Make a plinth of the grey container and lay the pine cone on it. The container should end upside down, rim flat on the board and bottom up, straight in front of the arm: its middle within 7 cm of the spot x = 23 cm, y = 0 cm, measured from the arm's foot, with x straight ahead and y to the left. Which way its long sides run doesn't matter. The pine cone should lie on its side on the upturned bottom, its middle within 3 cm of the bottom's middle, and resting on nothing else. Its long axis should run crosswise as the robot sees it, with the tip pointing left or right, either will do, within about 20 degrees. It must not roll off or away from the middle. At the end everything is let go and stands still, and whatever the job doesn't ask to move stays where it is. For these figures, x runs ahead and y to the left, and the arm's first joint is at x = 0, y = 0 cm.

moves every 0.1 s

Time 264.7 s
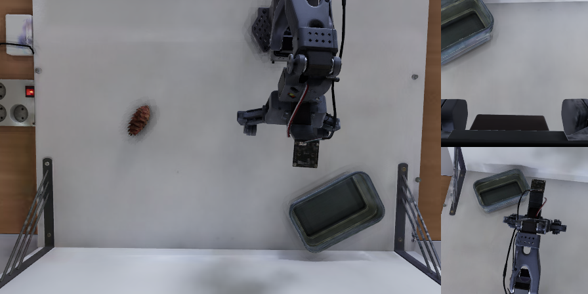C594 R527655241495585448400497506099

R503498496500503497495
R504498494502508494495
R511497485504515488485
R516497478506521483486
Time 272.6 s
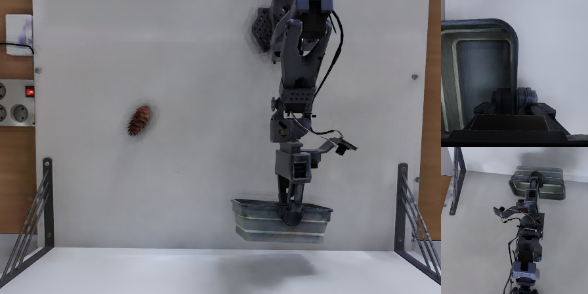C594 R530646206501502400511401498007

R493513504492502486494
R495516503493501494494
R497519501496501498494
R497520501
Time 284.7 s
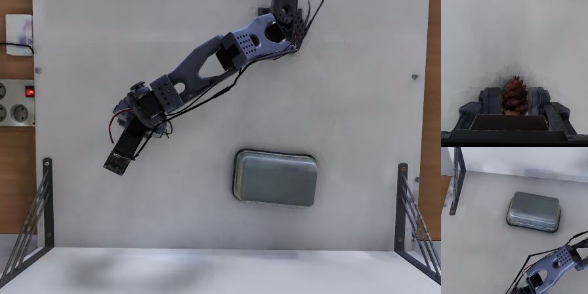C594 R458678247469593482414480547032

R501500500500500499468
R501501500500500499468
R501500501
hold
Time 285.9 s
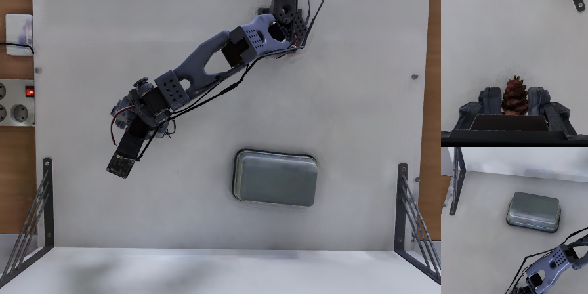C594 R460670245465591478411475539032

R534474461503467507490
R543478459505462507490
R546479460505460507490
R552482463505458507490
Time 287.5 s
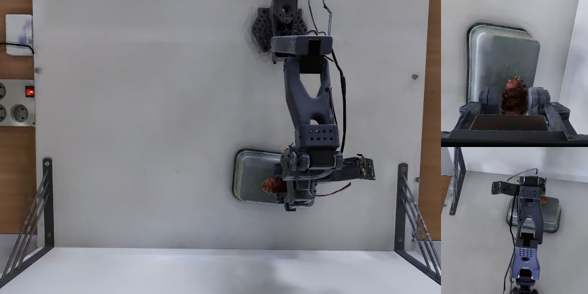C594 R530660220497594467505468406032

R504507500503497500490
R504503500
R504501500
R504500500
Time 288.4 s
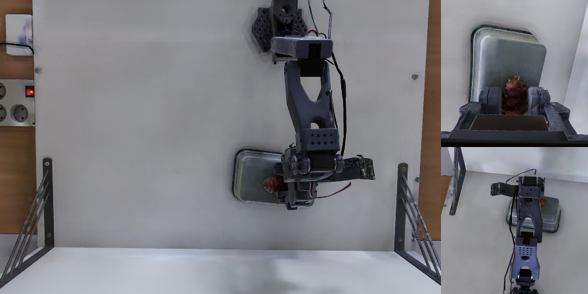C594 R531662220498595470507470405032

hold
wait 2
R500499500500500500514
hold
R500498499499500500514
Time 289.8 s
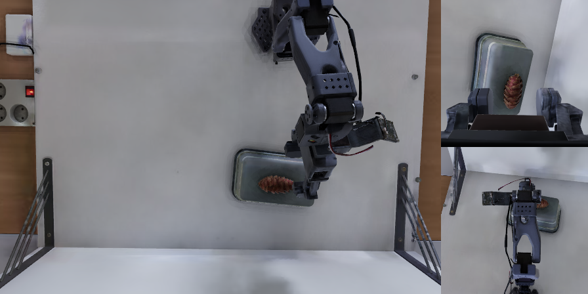C594 R534648228501588452512452413053

R510486528488493499500
R507492522491495499500
R504494514493497499500
R502498506496499499500
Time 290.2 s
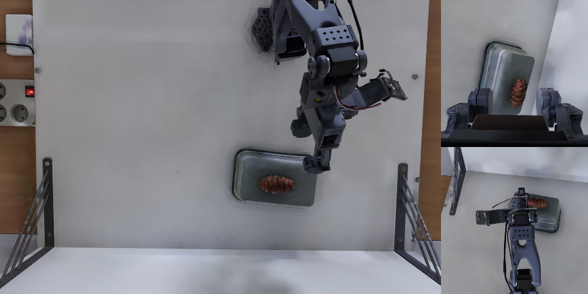C594 R537645237506581442517442421053

R501498501
hold
hold
hold
hold
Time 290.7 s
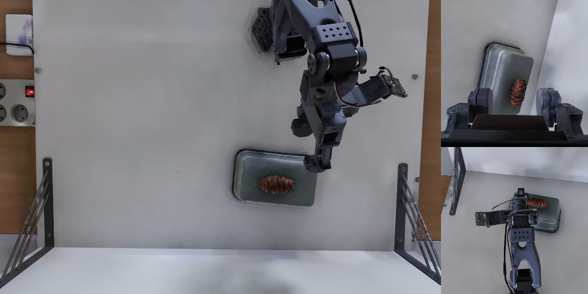C594 R537644237506580441517441421053

hold
hold
hold
hold
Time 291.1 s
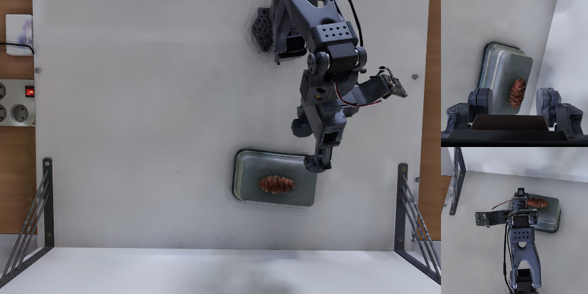C594 R537644237506580441517441422053

hold
hold
hold
hold
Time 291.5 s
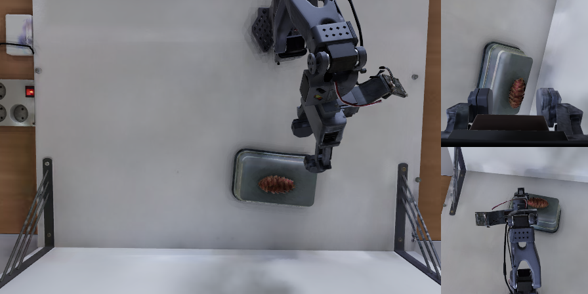C594 R537644237506580440517440422053

hold
hold
hold
hold
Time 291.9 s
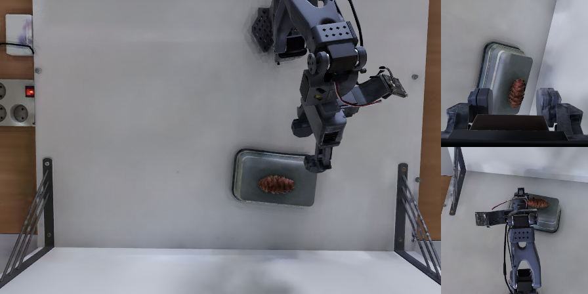C594 R537644237506580440517440422053

done
